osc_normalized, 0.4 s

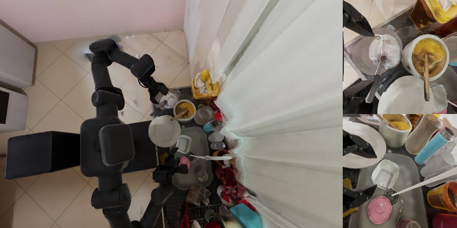R 335 -105 234, 44 38 -82, 8 -92 -39, 70. L 270 317 234, 30 -18 -94, -60 -80 -3, 108. Camera 297 -35 1223, 3 21 -98, 99 -12 0

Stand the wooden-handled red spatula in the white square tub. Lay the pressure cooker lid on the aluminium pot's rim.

[-0.058, 0.331, 0.091, -0.138, -0.115, 0.161, -0.30, 0.000, 0.000, 0.000, 0.000, 0.000, 0.000, -1.00]
